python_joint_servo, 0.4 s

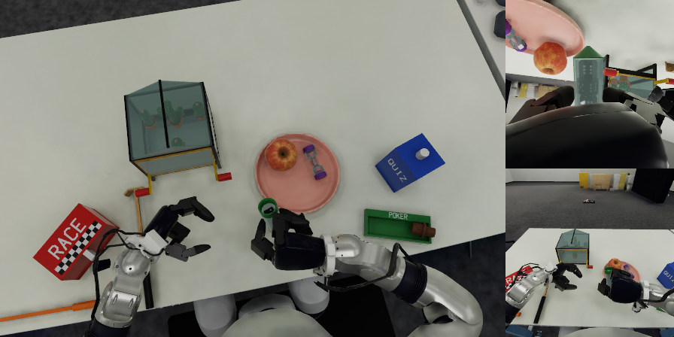R joints -14 -60 42 -33 -100 -14 -26, 268 -45 131, 82 19 -53, -27 96 -7, 32, tips -20 64 131, -21 102 125, -47 35 52. L joints -10 50 -22 -18 -31 33 -18, 269 84 114, -28 -91 -30, 96 -26 -9, 44, tips 21 57 133, 19 105 132, 49 36 55. Camera 181 6 755, 30 -5 -95, -18 -98 0
right.servo_j([-0.238, -1.042, 0.741, -0.576, -1.748, -0.236, -0.447])
right.gripper.move(0.032)
right.move_thumb(-0.020, 0.064, 0.131)
right.move_index(-0.021, 0.102, 0.125)
right.move_middle(-0.047, 0.035, 0.052)
left.servo_j([-0.177, 0.878, -0.393, -0.311, -0.534, 0.572, -0.317])
left.gripper.move(0.044)
left.move_thumb(0.021, 0.057, 0.133)
left.move_index(0.019, 0.105, 0.132)
left.move_middle(0.049, 0.036, 0.055)

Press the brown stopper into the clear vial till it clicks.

right.gripper.move(0.000)
left.servo_j([-0.142, 0.639, -0.423, -0.217, -0.649, 0.637, -0.219])
left.gripper.move(0.052)
left.move_index(0.019, 0.104, 0.131)
